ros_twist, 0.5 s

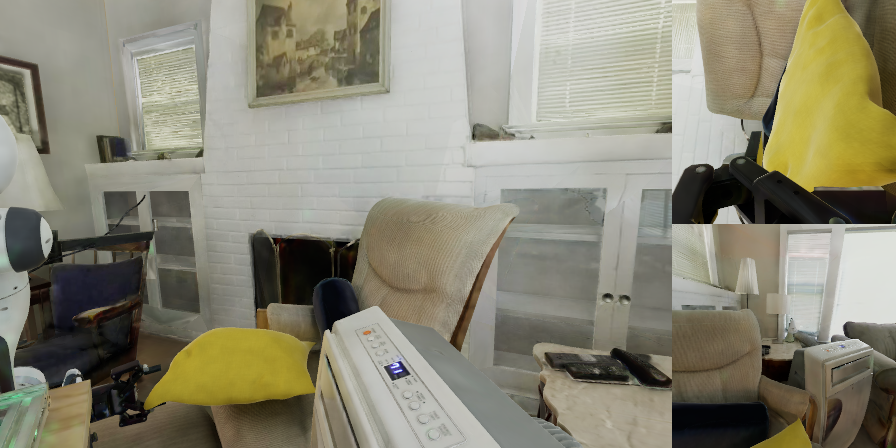R 265 488 8, 100 -6 4, 4 -1 -100, 88. Camera 204 -437 532, 52 84 -14, 85 -53 -1

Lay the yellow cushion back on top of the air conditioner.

twist: {linear: {x: 0.000, y: -0.001, z: 0.003}, angular: {x: -0.01, y: -0.01, z: 0.01}}
gripper: {position: 0.088}
